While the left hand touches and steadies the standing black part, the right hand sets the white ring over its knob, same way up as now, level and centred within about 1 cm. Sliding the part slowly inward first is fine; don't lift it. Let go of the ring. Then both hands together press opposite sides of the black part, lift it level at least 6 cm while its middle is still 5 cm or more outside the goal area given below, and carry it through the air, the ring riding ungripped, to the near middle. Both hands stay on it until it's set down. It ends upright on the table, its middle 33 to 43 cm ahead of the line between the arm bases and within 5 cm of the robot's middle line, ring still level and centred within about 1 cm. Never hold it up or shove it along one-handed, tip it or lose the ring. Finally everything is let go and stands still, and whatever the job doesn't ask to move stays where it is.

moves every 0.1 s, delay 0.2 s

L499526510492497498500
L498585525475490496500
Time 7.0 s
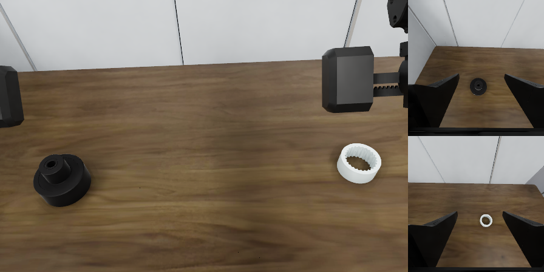C550 R552573330499568574600500501086 L427572328500567575600500501086

L498634526462484496500
L498618512467486498500
L499556501484494499500
L499510500497499500500
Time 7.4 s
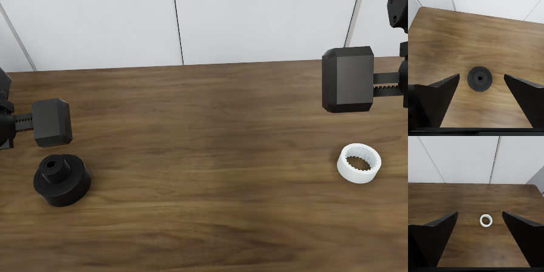C550 R552573330499568574600500501086 L427613334492591541598500519086

L500497501
hold
hold
L502502501500500500495
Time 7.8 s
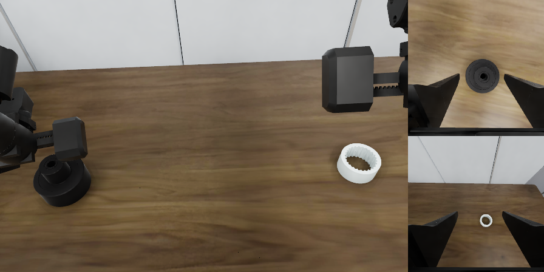C550 R552573330499568574600500501086 L426615334492592539598500520086

L503505501500500500495
L503507502500500500492
L502506501500500500492
L501505501500500500492
L500505500
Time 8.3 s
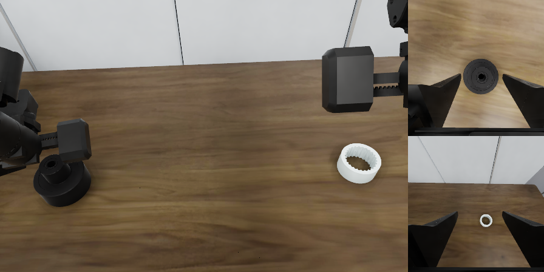C550 R552573330499568574600500501086 L428617335493592539598500519066

L500505500500500500496
L500505500500500500492
L501505500
L500505500
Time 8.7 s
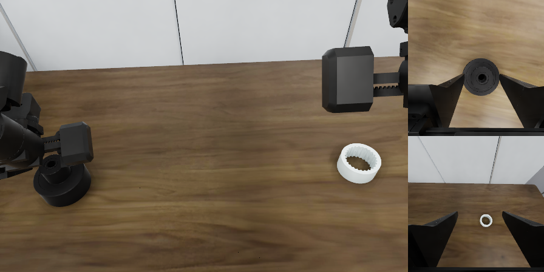C550 R552573330499568574600500501086 L428619335492592539598500519064

L500504500
L500504500
L500504500
L500505500
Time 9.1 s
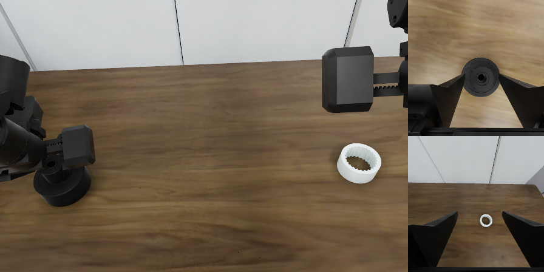C550 R552573330499568574600500501086 L428620335493592539598500519065

L500505500
L500505500
L500504500
L500502500500499500495
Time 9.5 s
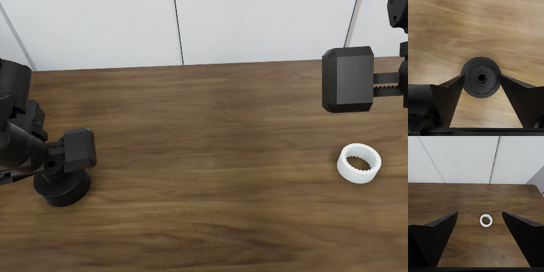C550 R552573330499568574600500501086 L428622335493592539598500519065

L500502500500499500495
L500501500500500500492
L500500500500500500492
L500500500500500500492
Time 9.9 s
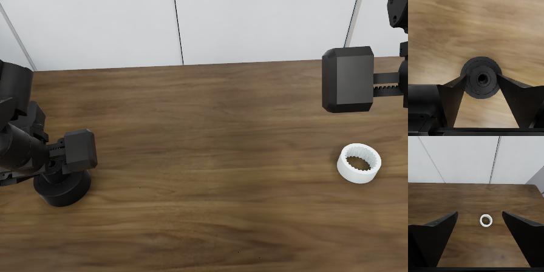C550 R552573330499568574600500501086 L428623335492592539598500520058

L500500500500500500492
L500500500500500500492
L500500500500500500492
L500500500500500500495
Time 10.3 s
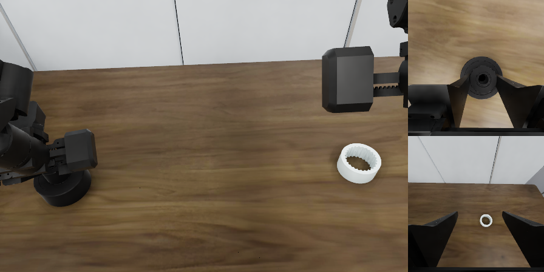C550 R552573330499568574600500501086 L428623335492592539598500520043

L500500500500500500495
L500500500500500500506
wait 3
L502501499
L503501498500499500500
L506502497500497500500
L509501496500496500500
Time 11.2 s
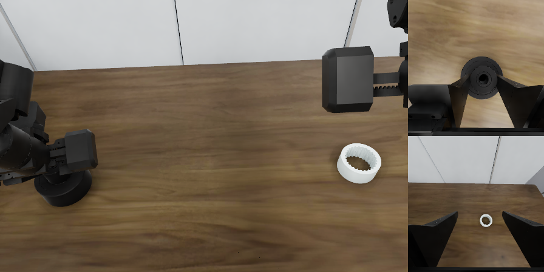C550 R552573330499568574600500501086 L428623335492592540598500520043

L510501496500496500500
L509501496499497500500
L509501496499497500500
L509501497500497500500
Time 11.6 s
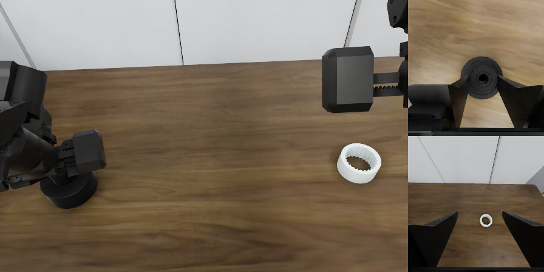C550 R552573330499568574600500501086 L432623333490591539597500525043

L509501497500497500500
L510501496500497500500
L510501496500496500500
L509501496500496500500
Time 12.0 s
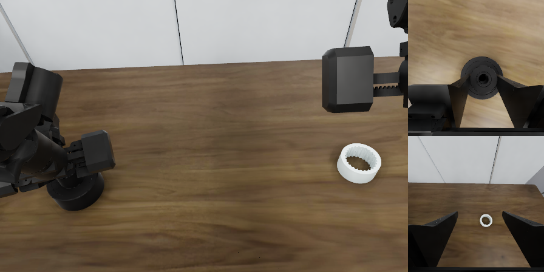C550 R552573330499568574600500501086 L435623332488591539596501529043

L509500496499497500500
L510501496499497500500
L510501496500497500500
L509501496500496500500
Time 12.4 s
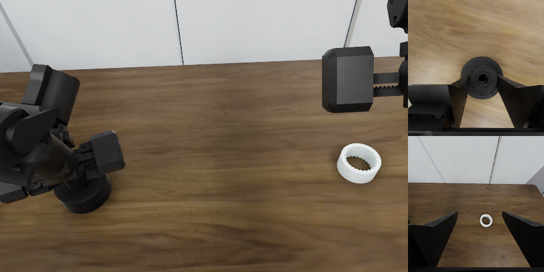C550 R552573330499568574600500501086 L439623331486591538594501533043

L509501496500496500500
L509501496500497500500
L510501497500497500500
L509501497500496500500
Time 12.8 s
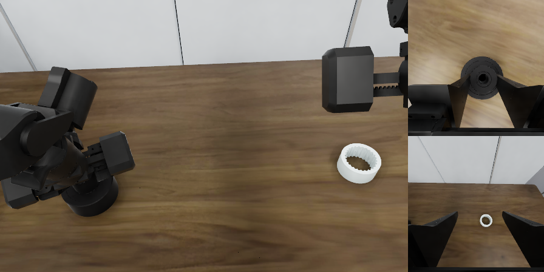C550 R552573330499568574600500501086 L443623329484591538593501538043

L510500496500496500500
L509501496499497500500
L509501497499497500500
L510500497500497500500
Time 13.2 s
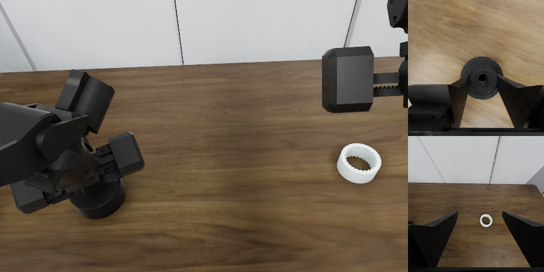C550 R552573330499568574600500501086 L447623328482591537591501542043

L510501496500497500500
L509500497500496500500
L509500497500496500500
L509500496500497500500
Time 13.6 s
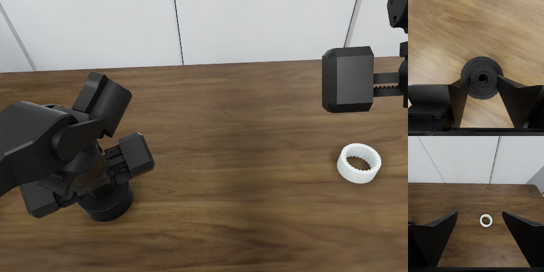C550 R552573330499568574600500501086 L450623327480591536589502546043

L508501497500497500500
L505501498
L505500498500498500500
L506500498
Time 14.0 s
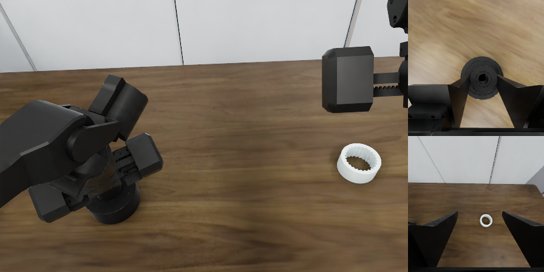C550 R552573330499568574600500501086 L453623325478591535586501550043

L507501498500498500500
L505501498
L505500498499498500500
L504500498
